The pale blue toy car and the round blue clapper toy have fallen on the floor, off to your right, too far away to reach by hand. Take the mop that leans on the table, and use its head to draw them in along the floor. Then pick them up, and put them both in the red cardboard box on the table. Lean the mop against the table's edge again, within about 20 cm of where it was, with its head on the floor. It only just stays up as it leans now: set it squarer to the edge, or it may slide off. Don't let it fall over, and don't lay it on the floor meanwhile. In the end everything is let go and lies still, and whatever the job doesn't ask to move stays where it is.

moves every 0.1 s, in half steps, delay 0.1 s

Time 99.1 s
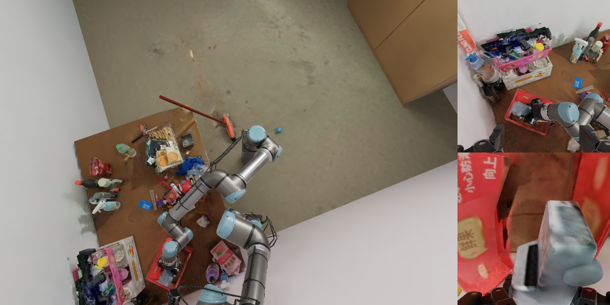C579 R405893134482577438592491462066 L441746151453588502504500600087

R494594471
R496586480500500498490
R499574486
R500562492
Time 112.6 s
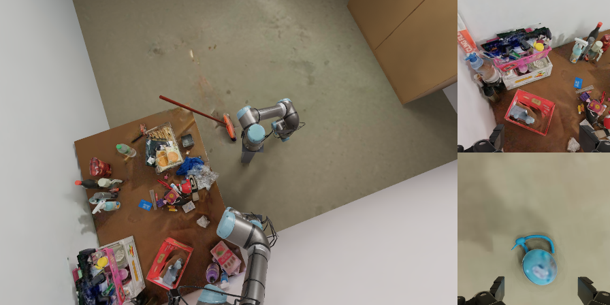C579 R638999436501600500484500599087 L441746151453588502504500600087

R495506497
R496504499
R496502499
R496502499
hold
R498506500500496500500
R498510502500490500500
R497524505500480500500
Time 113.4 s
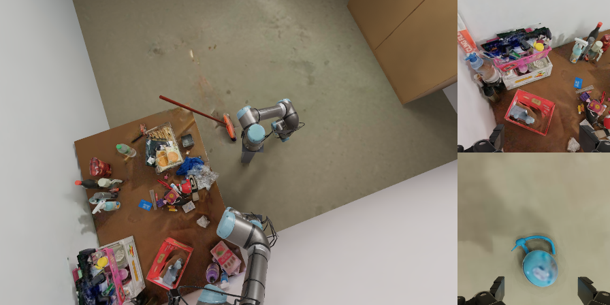C579 R638999436501600500483500599087 L441746151453588502504500600087

R493538506500472502500
R493558504500474502500
R493572504500478502500
R493570504500486500500
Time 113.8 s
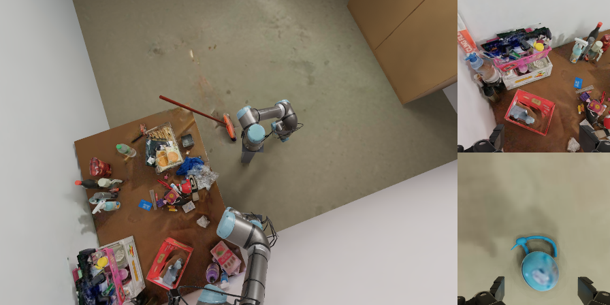C579 R638999436500600500473500596087 L441746151453588502504500600087

R494564501500492500500
R494546501500496500460
R496528501500498500460
R496516501500498500460
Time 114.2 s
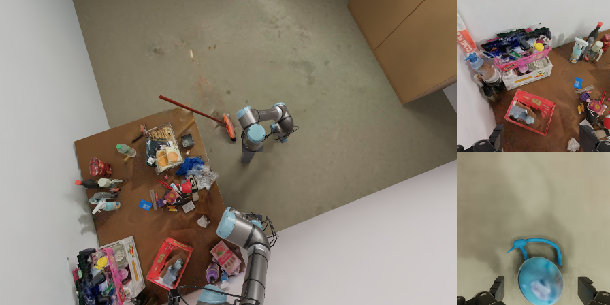C579 R637999436500600500470500596087 L441746151453588502504500600087

R496506501
R496502501500500500460
R496498501500500500460
R496496501500500500460
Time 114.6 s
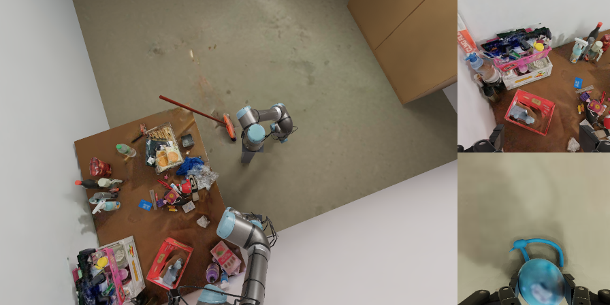C579 R637999436500600500470500595055 L441746151453588502504500600087

R496494501500500500460
R498494500500500500460
R500494502
R502496502
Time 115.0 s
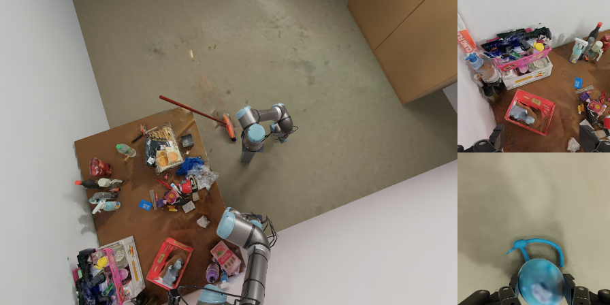C579 R637999436500600500470500595055 L441746151453588502504500600087

hold
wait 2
R500488502
R500478502
R500446500
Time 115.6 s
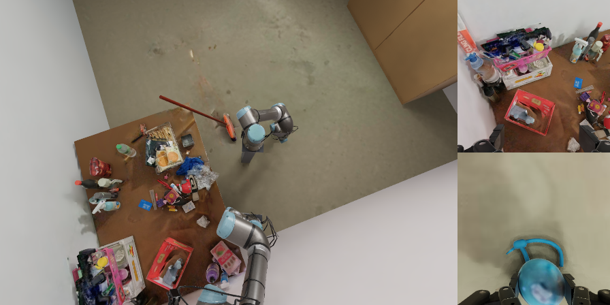C579 R637999436500600500470500595055 L441746151453588502504500600087

R500416500
R495374503500498500490
R491338504500496500490
R477310509500490500490
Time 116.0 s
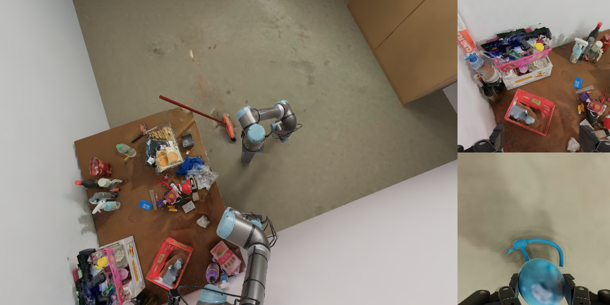C579 R637999436500600500470500595055 L441746151453588502504500600087

R466292513500484500490
R451284519500476500490
R437282522500470500490
R424286527500464500490
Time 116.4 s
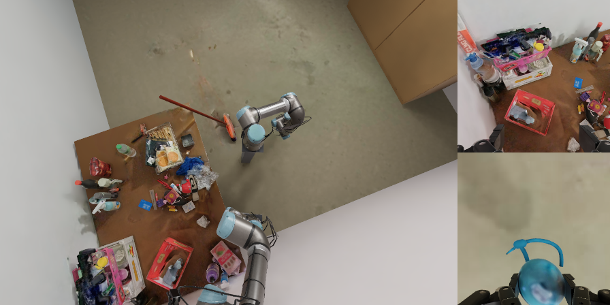C579 R633999438500600500463500593055 L441746151453588502504500600087

R415288531500458500490
R407292534500456500490
R401294536500454500490
R399294536500452500490
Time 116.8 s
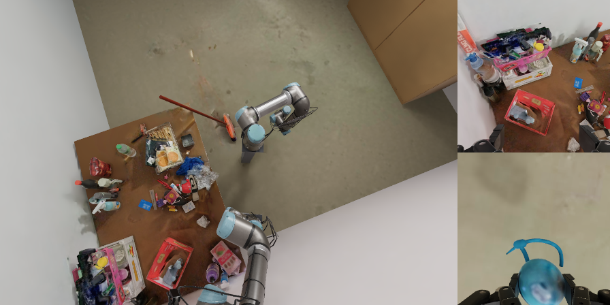C579 R623999442500600500448500585055 L441746151453588502504500600087

R397296537500452500490
R397296537500450500490
R396296539500450500490
R396296539500450500490
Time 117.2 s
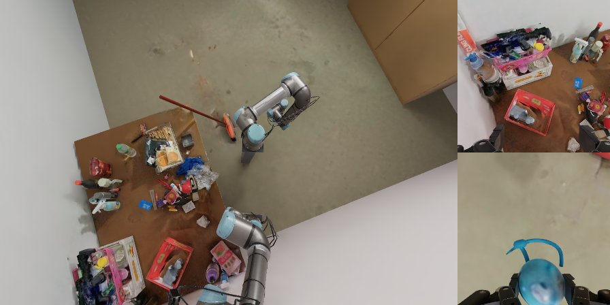C579 R611999447500600500431500573055 L441746151453588502504500600087

R395296537500450500490
R395298537500452500490
R395298535498452500490
R395298535498452500490
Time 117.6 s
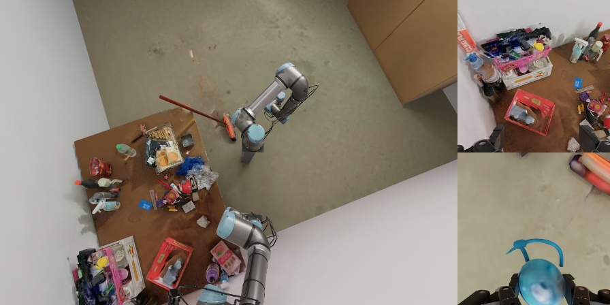C579 R599999452500600500418500557055 L441746151453588502504500600087

R397298535498450500490
R397300535500452500490
R399302534500452500490
R408322530500456500490
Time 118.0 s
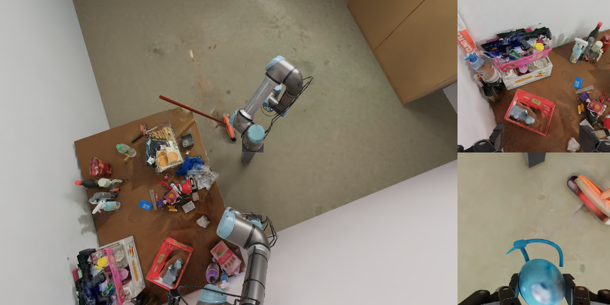C579 R587979456500600500408500540055 L441746151453588502504500600087

R418342528500462500490
R435378520500470500490
R450410515500478500490
R467442509500486500490
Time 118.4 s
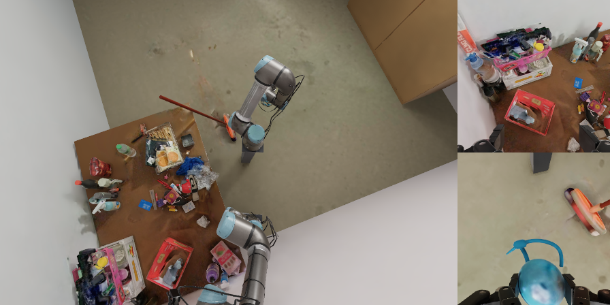C579 R578961460501600500403500525055 L441746151453588502504500600087

R480466504500490500490
R490482502
R494492501
hold
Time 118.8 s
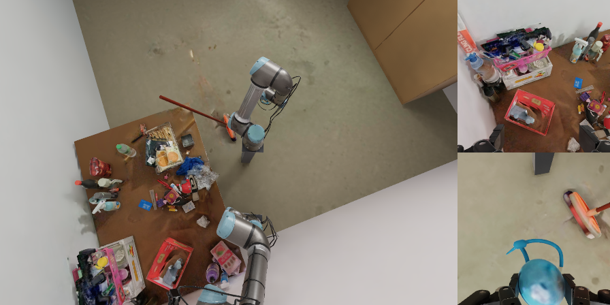C579 R575957460501600500402501522055 L441746151453588502504500600087

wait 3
R491494496500498500490
R484486493500494500490
R459466480500486500490
R436446467500478500490
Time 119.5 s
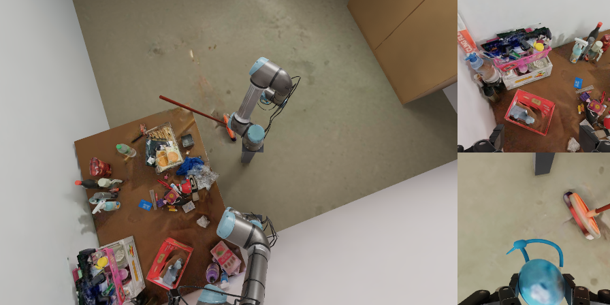C579 R574955460501600500402501520055 L441746151453588502504500600087

R403420449502466500490
R376398437502458502490
R355382425502450502490
R341372418502446502490
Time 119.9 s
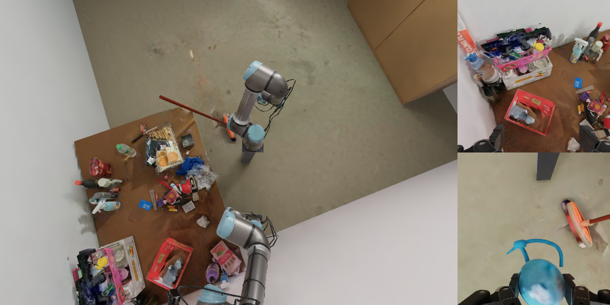C579 R562945454500600501400500505055 L441746151453588502504500600087

R334368413500444502490
R329364412500444502490
R329364410500442502490
R327362409502442502490
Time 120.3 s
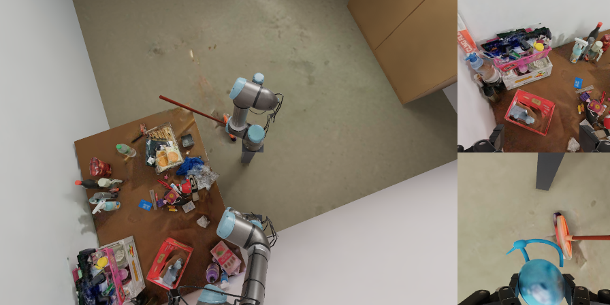C579 R542928444499600501402500482055 L441746151453588502504500600087

R329362408502442502490
R328362406502442502490
R328364404502442502490
R330362404502442502490
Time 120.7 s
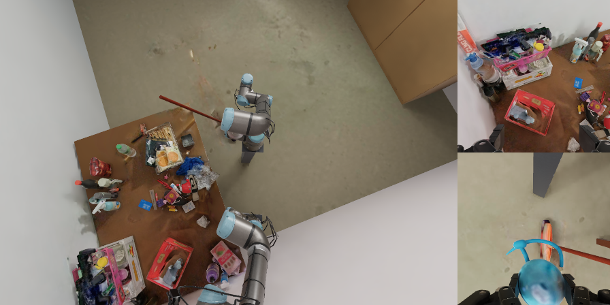C579 R518910432498600502410499455055 L441746151453588502504500600087

R332366395500440502490
R333368389500440502490
R336372378500440502490
R339376371501440504490
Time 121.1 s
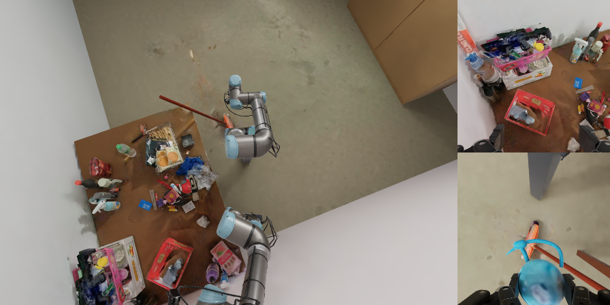C579 R500896421497600502422499437055 L441746151453588502504500600087

R343382360501440504490
R347388353501440504490
R351396342499438504490
R356402335499438504490
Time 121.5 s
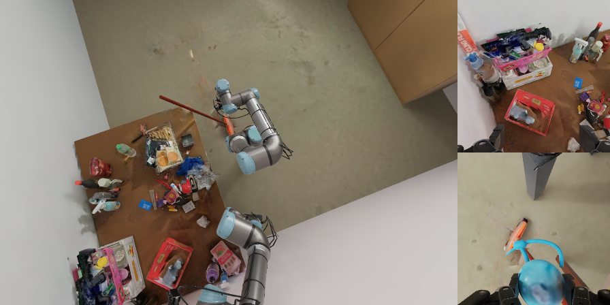C579 R481882404496600501441498419055 L441746151453588502504500600087

R363412323499440504490
R370420315499440506490
R378430305497442507490
R383438298497442507490
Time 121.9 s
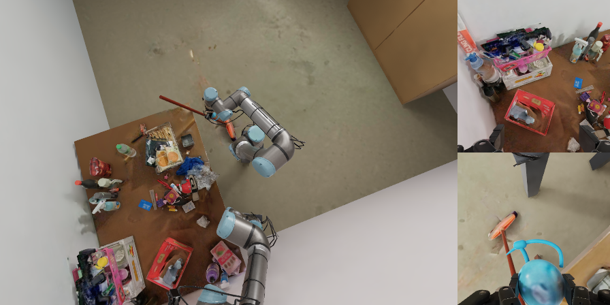C579 R464872383493600499464497407055 L441746151453588502504500600087

R393450290495444507490
R400458284495444507490
R409468280495446507490
R415476277495448507490
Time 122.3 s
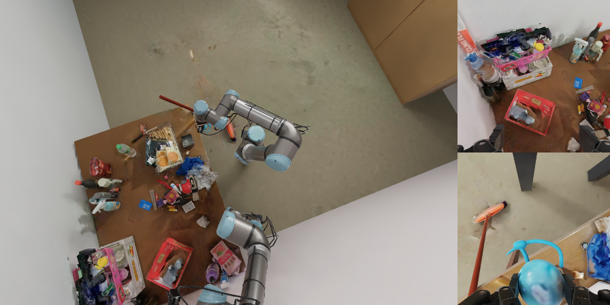C579 R450865355491599495490495401055 L441746151453588502504500600087

R424484273495450507490
R432492269495452507490
R441502265493454508490
R447508264493456506490
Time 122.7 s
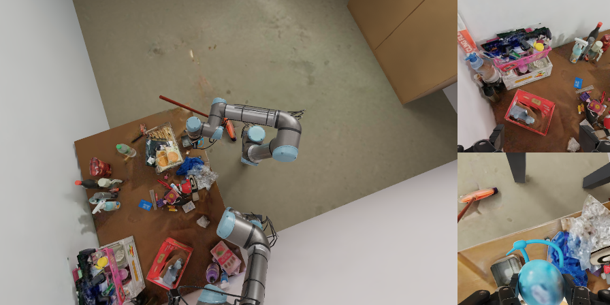C579 R442864331489599492508493401055 L441746151453588502504500600087

R455516262493458506490
R460522261493458506490
R462526261493458508490
R466528260493460508490
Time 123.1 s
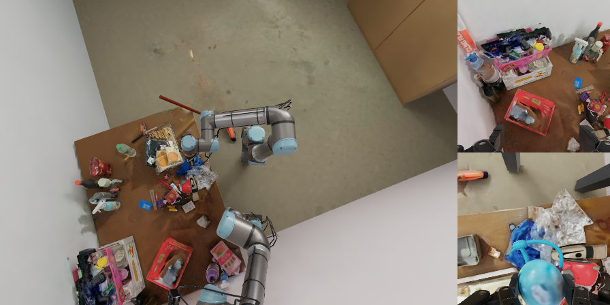C579 R437866303489599487526491404055 L441746151453588502504500600087

R466528260493460508490
R468528259493460508490
R468530259493460506490
R468530259493460506490
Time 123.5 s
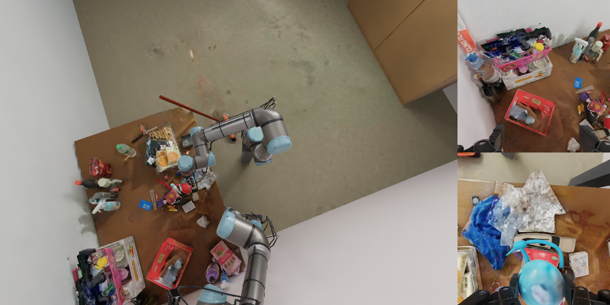C579 R433869274488598483542489410055 L441746151453588502504500600087

R469532261493460506490
R469532261493460506490
R469532261493460508490
R468532259493460508490
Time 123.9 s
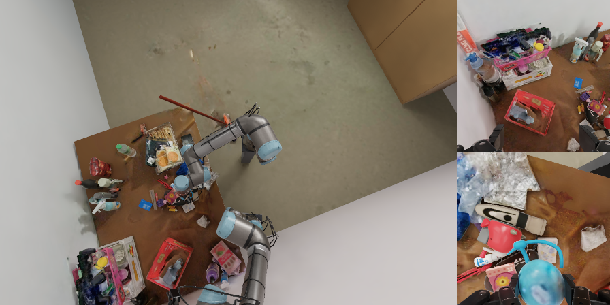C579 R429872245489597478557488419055 L441746151453588502504500600087

R468532259492460508490
R468532259492460508490
R469532261491460506490
R469532261493460506490
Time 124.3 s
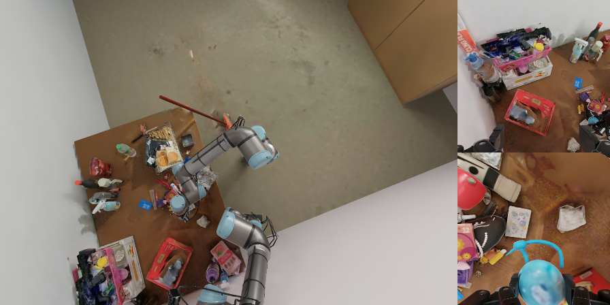C579 R425876217490596473570488430055 L441746151453588502504500600087

R469534261493460506490
R469534263493460506490
R469534265493460508490
R470534267493460508490
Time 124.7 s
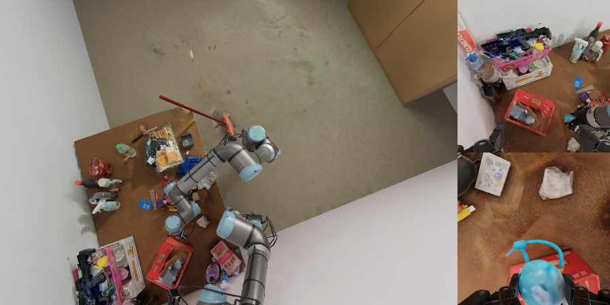C579 R420879184493595469583488445055 L441746151453588502504500600087

R475532289495464505490
R477530311495468505490
R485526354497476503490
R488520390497482503490
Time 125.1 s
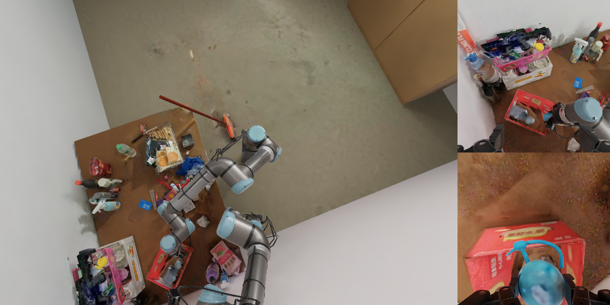C579 R417882163495594466589489456055 L441746151453588502504500600087

R493516430498488502490
R497512458498492500490
R497508478
R500506490
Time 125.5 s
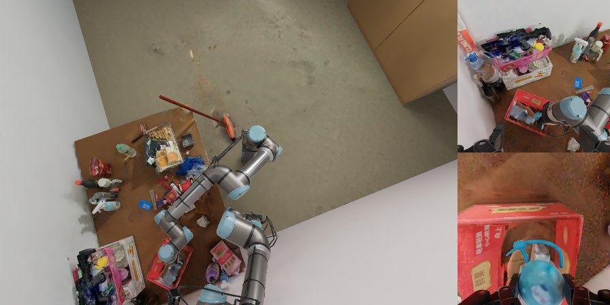C579 R416883155496594465591489461055 L441746151453588502504500600087

R499506496
R500506498
R500506498
R500506498
R500506498
R500504498
R500504500
R498504500
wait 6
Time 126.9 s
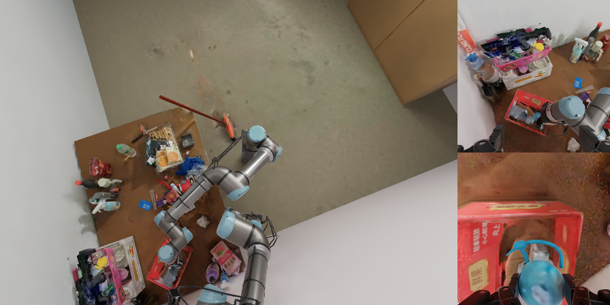C579 R416884154496593465592489461055 L441746151453588502504500600087

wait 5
R502512502502500500490
R502522502503500497490
R504556507508500492490
R504584511514500487490
R505604513515500486490
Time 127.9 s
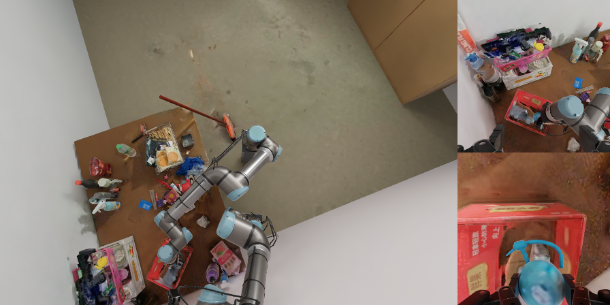C579 R416888155498594467591488461055 L441746151453588502504500600087

R505614515517500486490
R507612513516498490490
R506608511515498493490
R508598507511498496490
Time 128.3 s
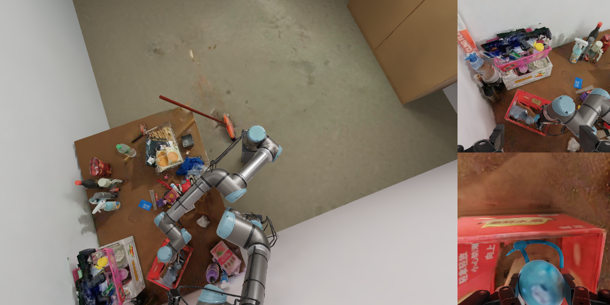C579 R417901156503596473591486460055 L441746151453588502504500600087

R509592502509498496490
R508578500505498497490
R506568499
R506548499
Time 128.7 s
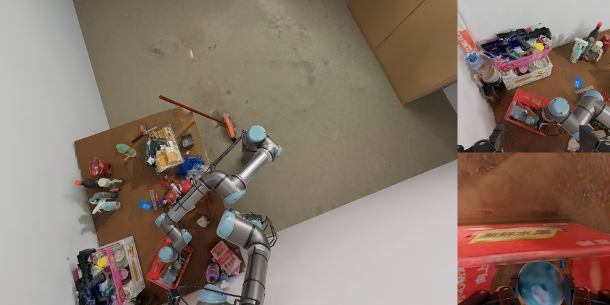C579 R417912157505597476591486460055 L441746151453588502504500600087

R504534499
R504520499
R504512499
R504506499
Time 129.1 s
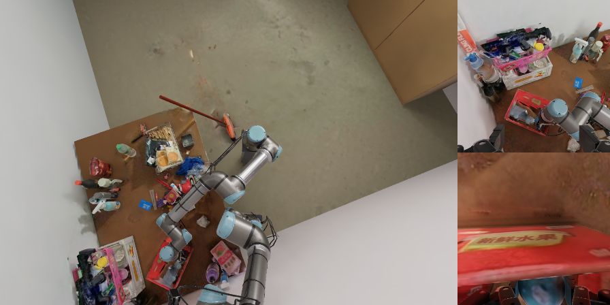C579 R418915157505597477591486461055 L441746151453588502504500600087

R504504499
R504504499
R504502499
R504502499
R504502499
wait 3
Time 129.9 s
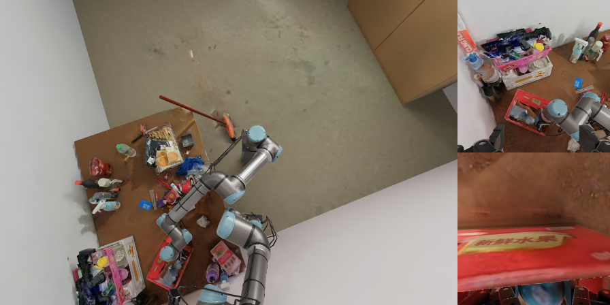C579 R418916157505597477591486461055 L441746151453588502504500600087

hold
hold
R498496498
R498496498
R498496498
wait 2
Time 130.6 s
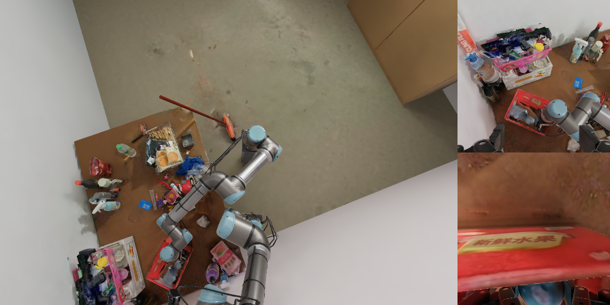C579 R418916157505597477591486461055 L441746151453588502504500600087

hold
hold
R500504502
R500504502
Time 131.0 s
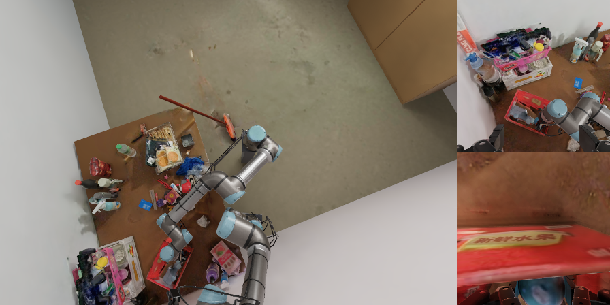C579 R418915157505597477591486461055 L441746151453588502504500600087

R500504502
hold
R500504502502500500514
R500502502502500500507
R500502502502500500507
R500500500500500500507
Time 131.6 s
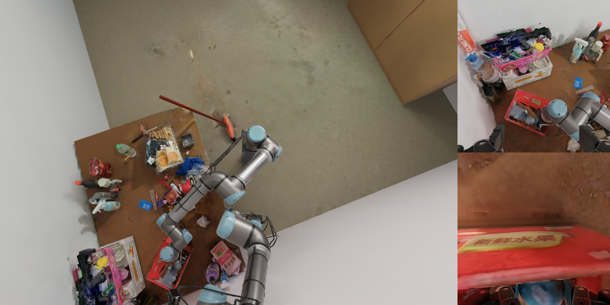C579 R418916157506597477591486461056 L441746151453588502504500600087

R500500500500500500505
hold
hold
hold
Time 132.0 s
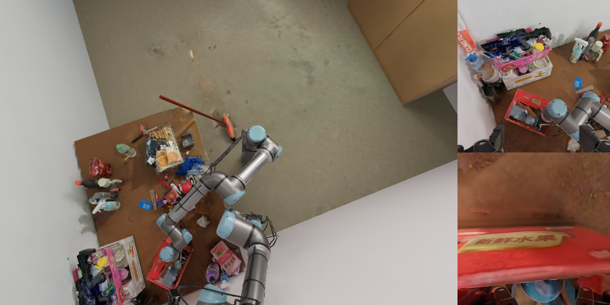C579 R418916157506597477591485461062 L441746151453588502504500600087

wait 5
R498486500
R498474498497502503500
R493438497493502504500
R489402496489502506500
R485356497483504508500
R482322500482504510500
R490310531486508509526
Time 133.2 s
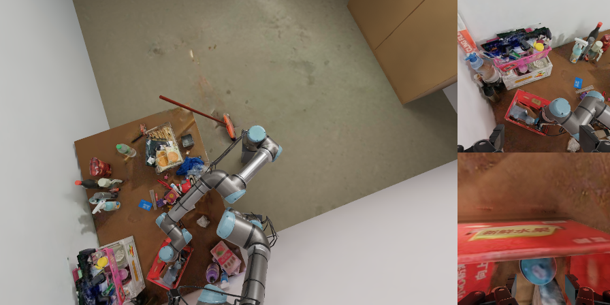C579 R417904156503596472591486460062 L441746151453588502504500600087

R501310559490510510526
R519326606500514510526
R533342644508518510526
R545358670515520511513
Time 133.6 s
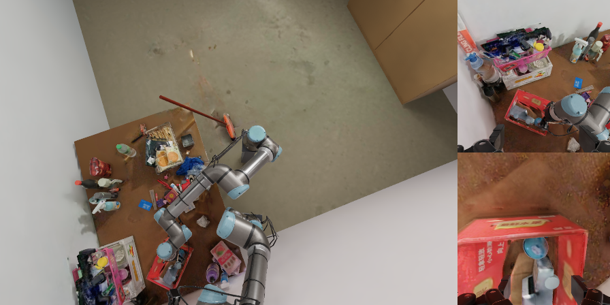C579 R418882164498595470589488457088 L441746151453588502504500600087

R551366687519522510500
R551382677520520508500
R546396664518518508500
R538420629515514505500
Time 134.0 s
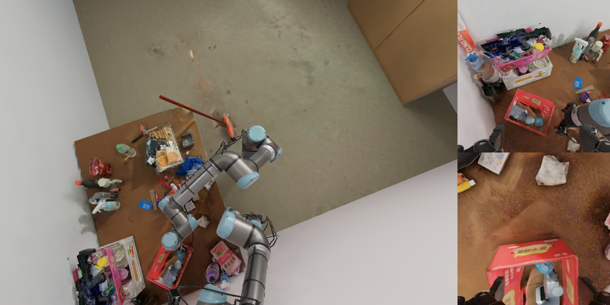C579 R423866185492597477586495449087 L441746151453588502504500600087

R527440598511512506500
R518460564507508503500
R510474539505504503500
R505484521
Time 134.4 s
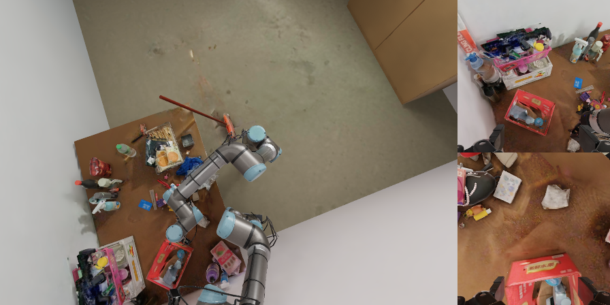C579 R427860196489598482584499445087 L441746151453588502504500600087

R503490512
R499494506
R499496504
R498496502
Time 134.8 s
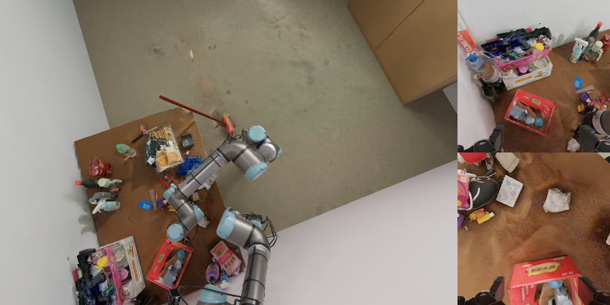C579 R427859198489598483584500445087 L441746151453588502504500600087

R498496502
R498496502
R498496502
R500496502
R500496502
R500496502
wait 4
